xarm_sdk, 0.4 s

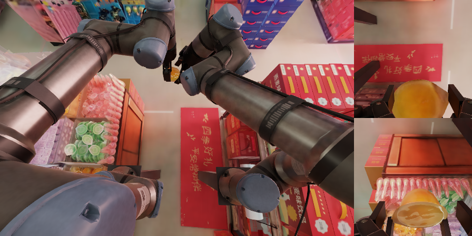R 469 13 448, -1 50 -86, -100 -1 0, 87. L 472 47 451, 0 0 -100, 100 0 0, 69. Camera 74 -6 1017, 32 2 -95, 2 -100 -2
right.set_servo_cartesian([469.2, 13.5, 447.9, 180.0, 30.2, -89.4])
right.set_gripper_position(844)
left.set_servo_cartesian([472.4, 47.5, 451.4, 180.0, 0.0, 90.3])
left.set_gripper_position(670)

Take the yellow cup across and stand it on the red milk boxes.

right.set_servo_cartesian([468.5, 14.5, 444.9, 179.8, 30.1, -89.5])
right.set_gripper_position(846)
left.set_servo_cartesian([472.2, 47.5, 451.5, 180.0, 0.0, 90.3])
left.set_gripper_position(453)
